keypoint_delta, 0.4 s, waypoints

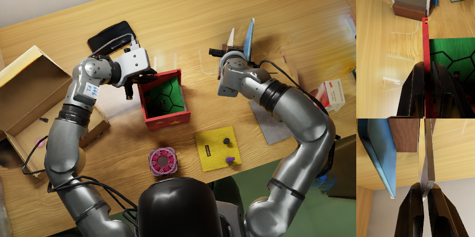R 134 823 332, 7 79 60, -99 0 12, 4. L -61 807 265, 75 64 17, 21 1 -98, 7. Camera 942, 0 98 19, 100 0 0

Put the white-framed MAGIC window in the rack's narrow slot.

R500501501496500501505500500 L500505499497502506500502493
